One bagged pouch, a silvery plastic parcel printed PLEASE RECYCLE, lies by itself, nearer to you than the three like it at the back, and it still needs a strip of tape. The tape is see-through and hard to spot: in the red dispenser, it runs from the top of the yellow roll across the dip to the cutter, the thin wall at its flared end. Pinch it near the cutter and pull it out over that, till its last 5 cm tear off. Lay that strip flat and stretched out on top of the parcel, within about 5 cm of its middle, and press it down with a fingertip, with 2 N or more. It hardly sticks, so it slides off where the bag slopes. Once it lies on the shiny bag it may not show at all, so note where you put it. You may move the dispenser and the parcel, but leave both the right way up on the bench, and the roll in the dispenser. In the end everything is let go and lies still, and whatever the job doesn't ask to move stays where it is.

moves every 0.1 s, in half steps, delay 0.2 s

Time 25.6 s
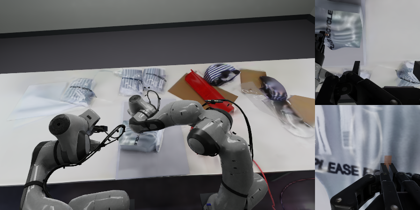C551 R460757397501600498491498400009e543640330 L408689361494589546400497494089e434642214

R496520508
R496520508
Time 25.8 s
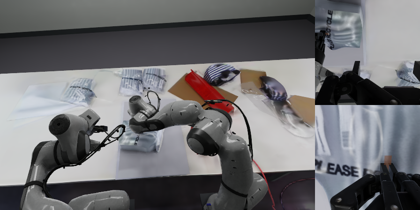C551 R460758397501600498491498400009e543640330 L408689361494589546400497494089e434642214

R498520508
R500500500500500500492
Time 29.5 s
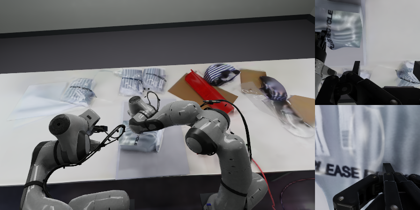C551 R459759398501600497491497400003e542641331 L408689361494589546400497494089e434642214

R523368489500500502540
R521404485498500502540
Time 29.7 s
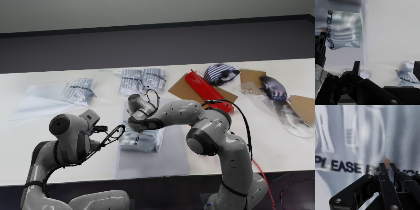C551 R460751399502600498491498400021e544639329 L408689361494589546400497494089e434642214

R517444485498500502540
R511480485496500502540
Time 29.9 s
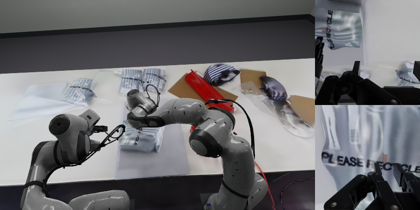C551 R461742399502600499491499400038e546636326 L408689361494589546400497494089e434642214

R507498484496500504540
R507502484496500504534
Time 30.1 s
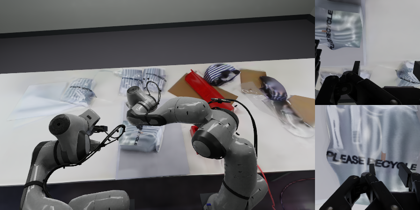C551 R462739399502600499491500400055e546635325 L408689361494589546400497494089e434642214

R505502484496500504525
R505500488498500504516
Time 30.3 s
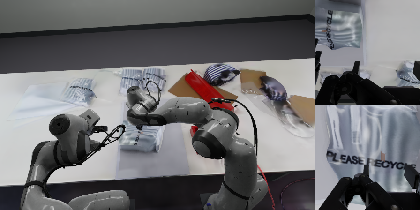C551 R462739398502600499491499400073e547635325 L408689361494589546400497494089e434642214

R504496492500500502507
R502494496
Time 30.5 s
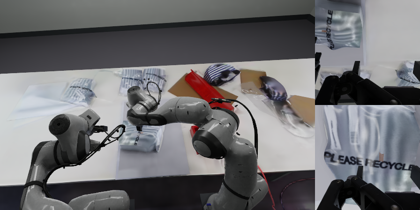C551 R462740397501600497491497400089e547635325 L408689361494589546400497494089e434642214

R502494498
R500494498
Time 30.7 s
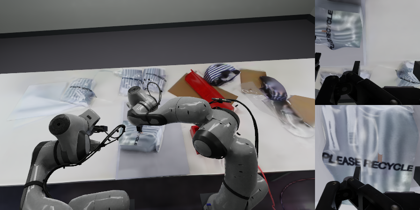C551 R462740397501600497491497400089e547634325 L408689361494589546400497494089e434642214

hold
hold
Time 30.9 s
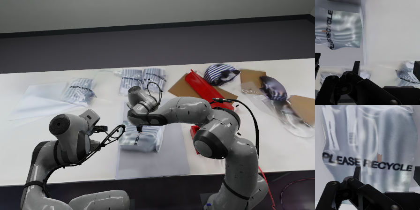C551 R462739397501600497491497400089e548634324 L408689361494589546400497494089e434642214

hold
hold
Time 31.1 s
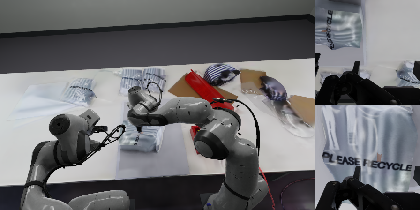C551 R462739396501600498492498400089e548633324 L408689361494589546400497494089e434642214

hold
hold
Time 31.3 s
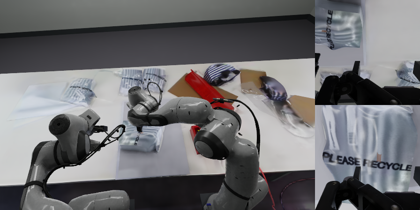C551 R462739396501600498492498400089e548633324 L408689361494589546400497494089e434642214

hold
hold
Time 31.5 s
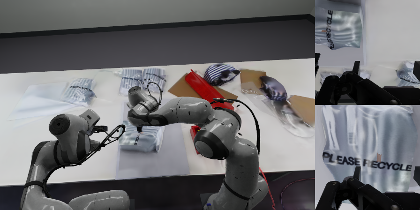C551 R462739396501600498492498400089e548633324 L408689361494589546400497494089e434642214

hold
hold
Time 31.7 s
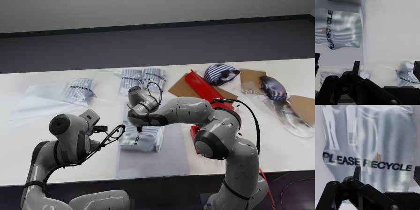C551 R462739396501600498492498400089e548633324 L408689361494589546400497494089e434642214

hold
hold
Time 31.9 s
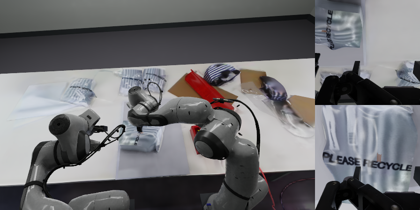C551 R462739396501600498492498400089e548633324 L408689361494589546400497494089e434642214

hold
hold
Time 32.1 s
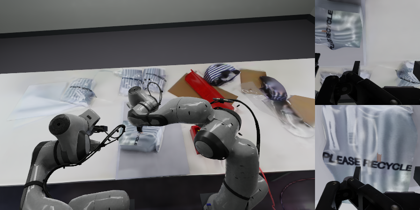C551 R462739396501600498492498400089e548633324 L408689361494589546400497494089e434642214

hold
hold
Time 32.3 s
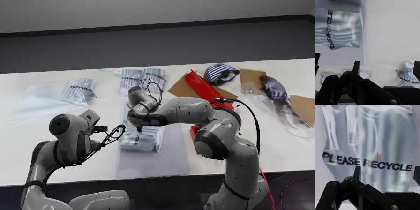C551 R462739396501600498492498400089e548633324 L408689361494589546400497494089e434642214

done
